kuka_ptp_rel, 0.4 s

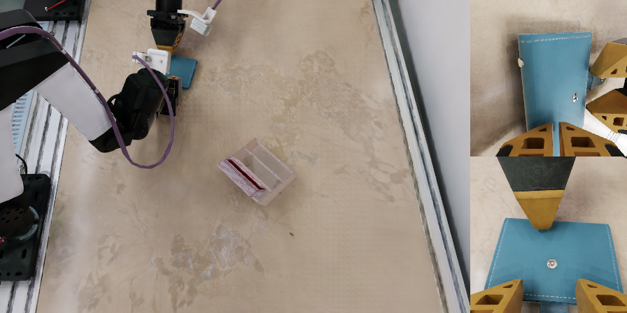R joints 38 112 30 49 -36 -20, 245 14 25, 17 88 -44, 98 -20 -2, 35. L joints -22 103 50 -25 42 -17, 251 83 31, -11 -67 -73, -15 -72 68, 0. Camera 382 -537 753, 2 44 -90, 100 -3 1

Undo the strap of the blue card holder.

R: PTP_REL {A1 0.01, A2 -7.04, A3 1.69, A4 -10.13, A5 2.24, A6 8.25}
R: GRIP(35.5)
L: PTP_REL {A1 0.00, A2 0.03, A3 -0.02, A4 0.05, A5 0.00, A6 0.00}
